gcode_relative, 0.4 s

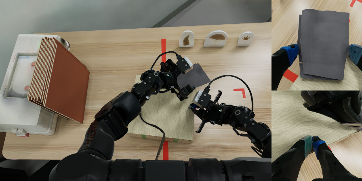R 274 -104 86, 41 65 -64, 85 -52 1, 0. L 385 -97 87, 33 -66 -67, -87 -49 4, 83. Camera 1 5 928, 37 10 -92, 2 -99 -11

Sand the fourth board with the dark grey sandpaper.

T1 G91 G1 X0.0 Y0.0 Z0.0 A0.1 B0.0 C0.1 S0.0
T2 G91 G1 X4.4 Y36.4 Z17.9 A-1.9 B-1.6 C0.0 S49.6
